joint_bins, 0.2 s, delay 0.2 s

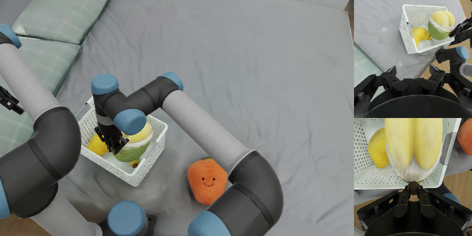R joints -125 -66 72 -87 -78 69, 199 371 267, -25 0 -97, -24 -97 6, 15. L joints -123 -72 67 -62 -105 90, 224 724 345, 0 -46 -89, -50 -77 40, 85. Camera -150 36 1180, 50 14 -86, 28 -96 0

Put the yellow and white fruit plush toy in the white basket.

128 128 129 127 128 128 0 128 128 128 128 128 128 255
